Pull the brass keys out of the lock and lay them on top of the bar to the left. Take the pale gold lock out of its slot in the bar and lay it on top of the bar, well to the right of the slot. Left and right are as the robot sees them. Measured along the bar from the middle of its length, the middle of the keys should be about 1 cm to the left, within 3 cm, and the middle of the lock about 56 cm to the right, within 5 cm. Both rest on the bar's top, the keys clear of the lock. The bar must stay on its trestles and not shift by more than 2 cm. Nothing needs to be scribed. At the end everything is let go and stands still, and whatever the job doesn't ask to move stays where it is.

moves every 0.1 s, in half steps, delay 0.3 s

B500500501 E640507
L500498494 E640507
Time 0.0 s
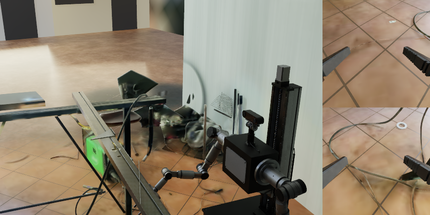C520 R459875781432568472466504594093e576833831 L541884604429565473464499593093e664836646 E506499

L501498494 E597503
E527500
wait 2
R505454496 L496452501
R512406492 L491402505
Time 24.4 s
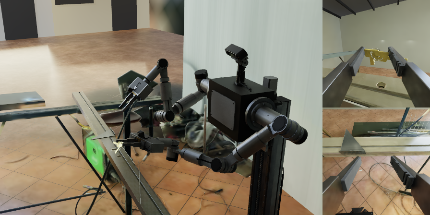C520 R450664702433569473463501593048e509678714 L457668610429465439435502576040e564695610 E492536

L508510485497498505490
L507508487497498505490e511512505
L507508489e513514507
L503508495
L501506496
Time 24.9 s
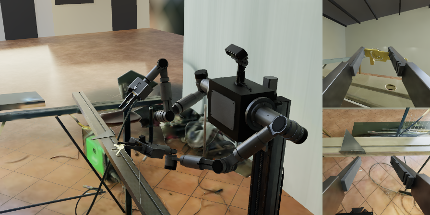C520 R450664702433569473463501593048e509678714 L459669607432459439433501574040e566697611 E492536

L501508494
L503510495
L503508495
L501508496
L501506496e508506508
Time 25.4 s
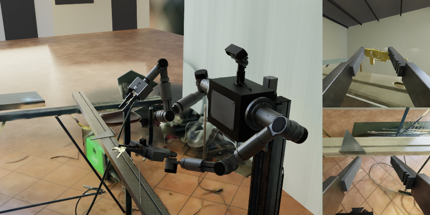C520 R450664702433569473463501593048e509678714 L460672605432459439432501574040e568699611 E492536

L503504497e510508509
L501508496
L501506496
L501506496
L501506496
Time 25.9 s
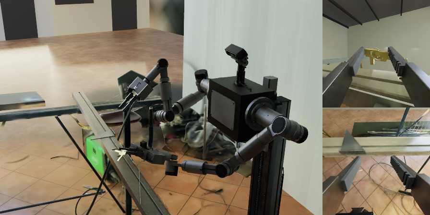C520 R450664702433569473463501593048e509678714 L461674604433459439432501574040e569701611 E492536

L503506497
L503506497
L501508496
L501506496
hold
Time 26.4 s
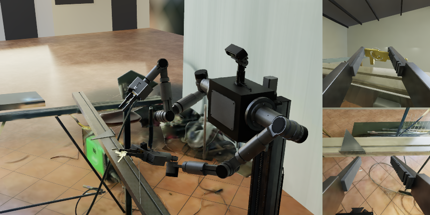C520 R450664702433569473463501593048e509678714 L461676603432459439432501574040e570701611 E492536

hold
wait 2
L500498500500500502515
L500498500500500502515
L500498500500500500512
hold
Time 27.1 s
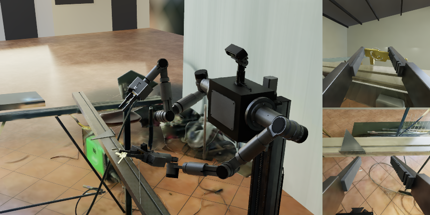C520 R450664702433569473463501593048e509678714 L461677603432459439433501574041e570702610 E492536

hold
hold
L518470509
L534442519
L549446496504506491500
L561450472510514484500
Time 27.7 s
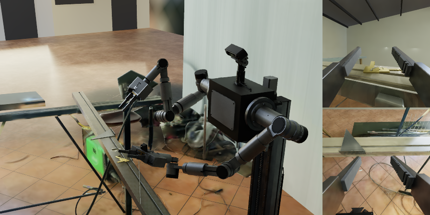C520 R450664702433569473463501593048e509678714 L462675603432459439433501574054e571703610 E492536

L547474471509512488500e566554490
L525490484506506491500e544530515
L520494485506504491500
L519490484506506493500
L519488484503506495500
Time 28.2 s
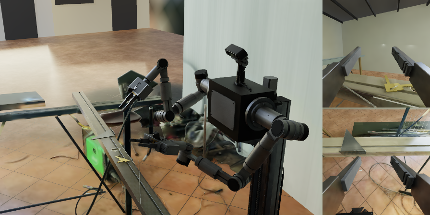C520 R450664702433569472463501593048e509678714 L474663600426467442438502578054e583714605 E492536

L520488485503506495500e529514516
L520490487504504493500e531512524
L516494487505502495500
L513492489503504495500
L518490486503506495500
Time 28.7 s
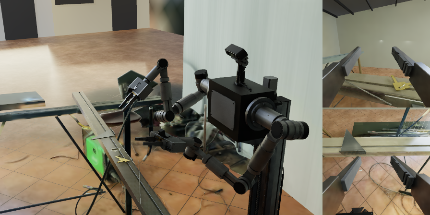C520 R450664702433569472463501593048e509678714 L479660596421474444442503581054e590718607 E492536

L519490484505506495500
L518490486504506493500e520504526
L520488487504506493500e519502532
L520490485506504493500
L518490486506504493500
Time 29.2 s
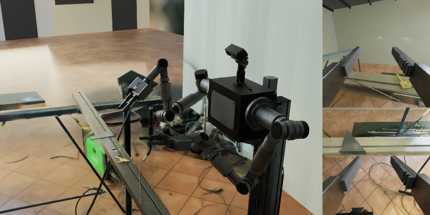C520 R450664702433569472463501593048e509678714 L484657592417481448446504584054e594720610 E492536

L513492489503504495500
L515490489503504497500
L518488486503504495500e504496517
L520488485506506493500e501494521
L518490486506506493500
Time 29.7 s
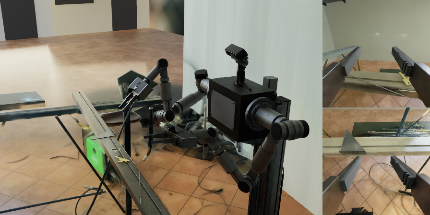C520 R450664702433569472463501593048e509678714 L488654588415486450449504586054e596720614 E492536

L518488486505506495500
L520486487505506495500
L518488486503504495500
L515490489503504495500
L515490491503504495500
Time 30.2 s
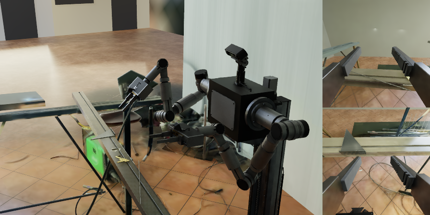C520 R450664702433569472463501593048e509678714 L494651584411495454454503589054e594718617 E492536

L513490491503504497500
L513490491503504497500
L511492490
L510492492503502497500e477490484
L510492494e476490479
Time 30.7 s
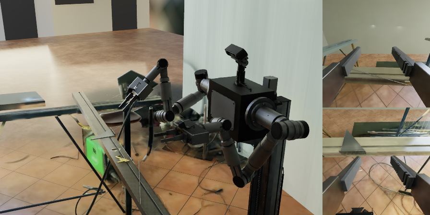C520 R450664702433569472463501593048e509678714 L498649581410500457457503590054e590716617 E492536

L508490494502502499500
L508494494
L507494496500502498500
L505496495
L505494495502502499500e482492483
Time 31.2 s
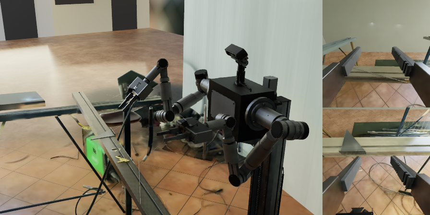C520 R450664702433569472463501593048e509678714 L500647579409503458458501591054e585713615 E492536

L505496495e480490480
L505494495500502498500
L505496497
L505494497500502498500
L507496496
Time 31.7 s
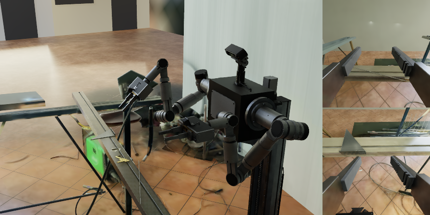C520 R450664702433569472463501593048e509678714 L502646578408505460460501592054e582711614 E492536

L507494496502502499500
L505496495e482488483
L505494495e483490479
L503496497
hold
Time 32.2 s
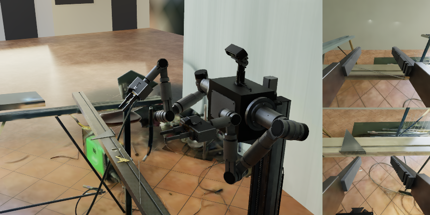C520 R450664702433569472463501593048e509678714 L503645577408507462462501592054e579710613 E492536

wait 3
R499500498e500500500
R498500493502504500500e504504499
R496502484503508503500e509510498
R494504476505510505500e511514497
R492506467506510508500e516518496
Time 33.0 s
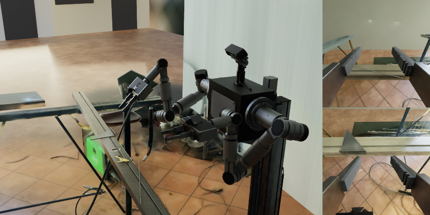C520 R449664701433569473463500593048e509679713 L504645577408507462462501592054e578709611 E492536

R492506457506512510500e518522494
R494508449505514512500e520524495
R497510439504514516500e524526496
R501512430504512517500e526528496
R507512423503510521500e526526496
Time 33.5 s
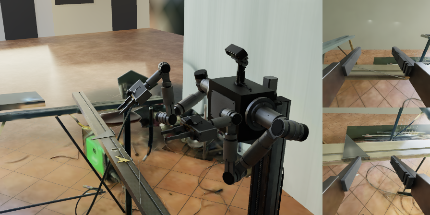C520 R448665693426565483473495596048e513682713 L504645577408507462462501592054e578709611 E492536

R512514414500508525500e530528497
R520518406499506527500e532528498
R527522402497502526500e530526497
R535526395495496528500e531526500
R543530395493492527500e531526502
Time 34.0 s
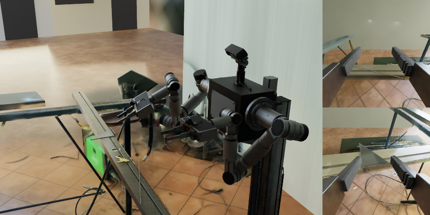C520 R450669670412547493486490599048e520691712 L504645577408507462462501592054e578709611 E492536

R551534397492490525500e531524502
R557536399490486524500e529522501
R562538404488484522500e526520503
R562540413489482518500e526518503
R562540421492482516500e524516502
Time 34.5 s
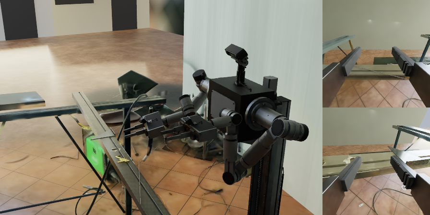C520 R462676642404523483481494598048e528698712 L504645577408507462462501592054e578709611 E492536

R559538430493482513500e520512503
R552534441494484509500e516510502
R542530457494486507500e514508503
R533520469495490505500e509508504
R517512482497494503500e506502501
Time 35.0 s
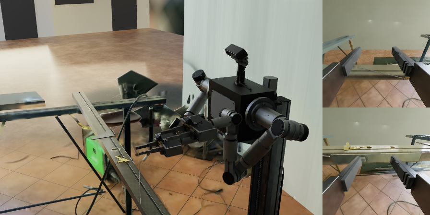C520 R476686623406509468468499595048e533702712 L504645577408507462462501592054e578709611 E492536

R506504493e502500500
hold
hold
hold
hold
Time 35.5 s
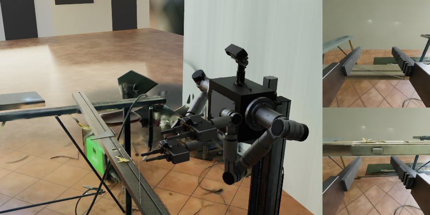C520 R482689617408505461461501592048e535703713 L504645577408507462462501592054e578709611 E492536

R488500497
R479500493
R475500492e516506500
R479500493e523508500
R483502496
R483500496
R484500496
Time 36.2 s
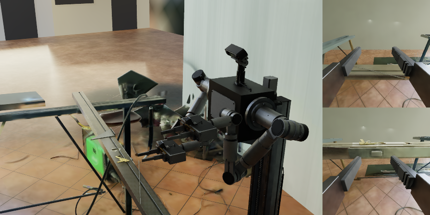C520 R477689616408504462462501592048e536703713 L504645577408507462462501592054e578709611 E492536

R487500495e511500497
R487498495e515502498
R489500495
R490500498
R492500498
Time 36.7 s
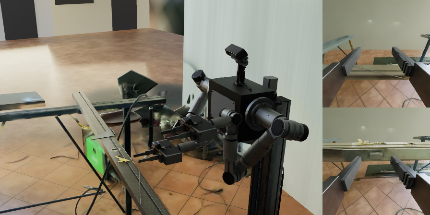C520 R473689615408504462462501592048e537703712 L504645577408507462462501592054e578709611 E492536

R492500498
R492500498
R492498498
R493498496
R493500496
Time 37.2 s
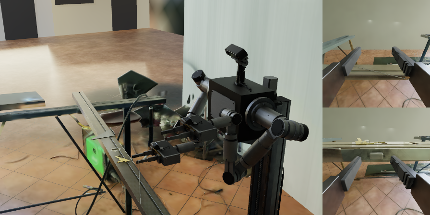C520 R471690614408504462461501592048e537703712 L504645577408507462462501592054e578709611 E492536

R492500498
R492500498e507500498
R492500498e509500496
R492498498
R493500496
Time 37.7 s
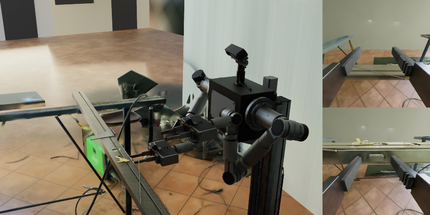C520 R468689613408504462462501592048e537702712 L504645577408507462462501592054e578709611 E492536

R492500498
R496498499
hold
hold
hold
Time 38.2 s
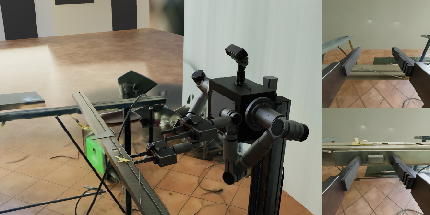C520 R467690613408505462462501592048e537702711 L504645577408507462462501592054e578709611 E492536

R500500500500500500460
R500500500500500498460
R500498500500500500463
R500500500500500500475
R498500500500500500478
R500498500500500500478
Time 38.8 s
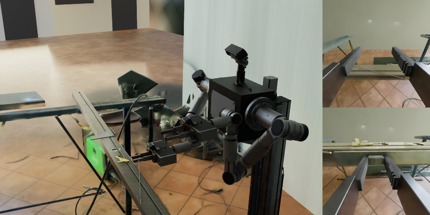C520 R467690613408505461461501592024e537702711 L504645577408507462462501592054e578709611 E492536

R500498500500500500478
R511500505
R522500510
R526498511
R526498511
R526500511
R524500510
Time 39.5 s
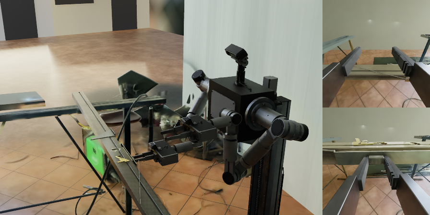C520 R471690614408505462462501592024e539704712 L504645577408507462462501592054e578709611 E492536

R524498510
R515498508
R515498506
R522500510
R526498511
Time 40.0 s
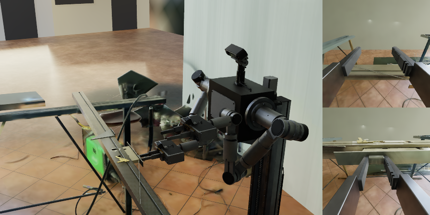C520 R477690617408505461461501592024e542706714 L504645577408507462462501592054e578709611 E492536

R526498511
R526500511
R526500513
R526496513e530512505
R515498506e528508503
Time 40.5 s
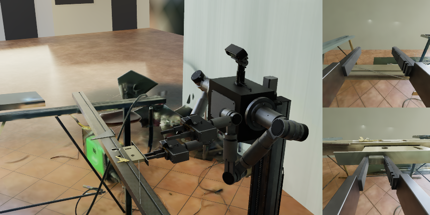C520 R482691620408506462462502592024e544708715 L504645577408507462462501592054e578709611 E492536

R484472537
R459442572
R450436584502502499490
R449436586
R452438583
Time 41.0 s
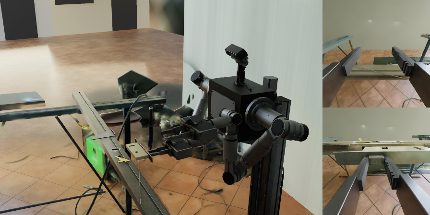C520 R482685629408506461461501592024e546712719 L504645577408507462462501592054e578709611 E492536

R452436585
R452434585500500498490
R452434585
R452434585
R452432585
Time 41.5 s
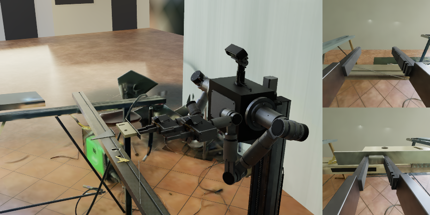C520 R469669651408508462462501593024e535714727 L504645577408507462462501592054e578709611 E492536

R453432585
R454436583500500498490
R474462545
R493484511
hold
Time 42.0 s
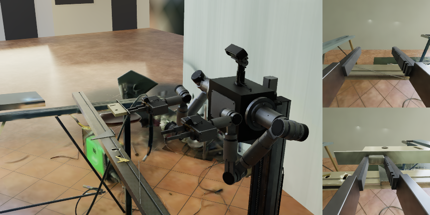C520 R457652674408510462462501592024e525710729 L504645577408507462462501592054e578709611 E492536

hold
hold
R493504502e500504508
R472524513504498499490e497514528
R446548527507498496490e492524554
R425566545508498494490e493530575
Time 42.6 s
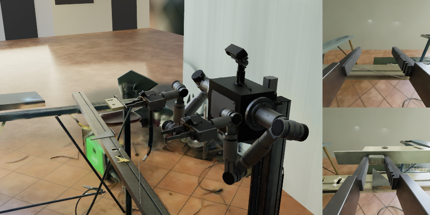C520 R455651675408509462462501592024e521709732 L504645577408507462462501592054e578709611 E492536

R413578565508496494490e498536597
R410582586506498493490e502536614
R411574607e508530624
R419560622499502498490e515522628
R435542624496502499490e518512622
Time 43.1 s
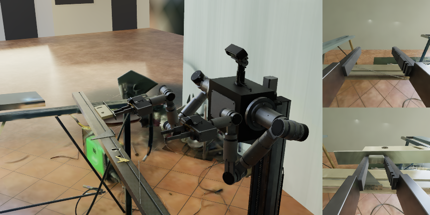C520 R436668689410517460459498591024e521715751 L504645577408507462462501592054e578709611 E492536

R445522626495502503490e521502613
R459504613495504505490e521496596
R473496590497504505490e517492572
R486494554e509494544
R495496519e504496517
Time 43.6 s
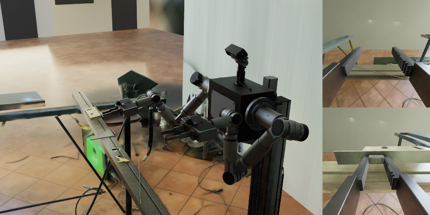C520 R420677718409515461461500592024e524719778 L504645577408507462462501592054e578709611 E492536

hold
hold
hold
hold
R500508500
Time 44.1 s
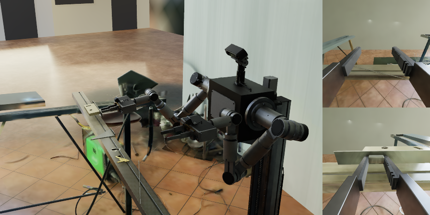C520 R417676728408513462462500593024e527718787 L504645577408507462462501592054e578709611 E492536

R500516500
R502518500
R502514500
R500512500
R500512500
R502510500
R502508500
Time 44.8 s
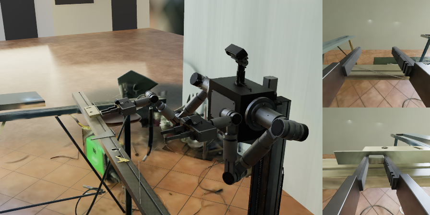C520 R417680728408513462462500592024e529719788 L504645577408507462462501592054e578709611 E492536

R500508500
R500508500
R500508500
R500508500
R500506500
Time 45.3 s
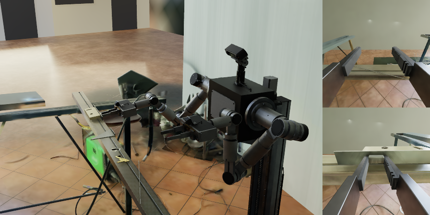C520 R417682728408513462462500592024e531720789 L504645577408507462462501592054e578709611 E492536

R500506500
R502508500
R502508500
R500508498
R500508498
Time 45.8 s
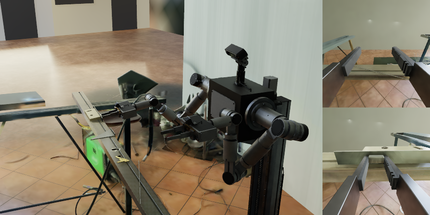C520 R418684728408513462462500592024e533720789 L504645577408507462462501592054e578709611 E492536

R500508500498500500490
R500506500
hold
hold
hold
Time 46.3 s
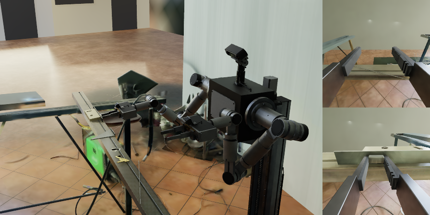C520 R417685728408511462462501592024e534721790 L504645577408507462462501592054e578709611 E492536

R500500500500500500521
R500500500500500500521
R500500500500500500517
hold
hold
hold
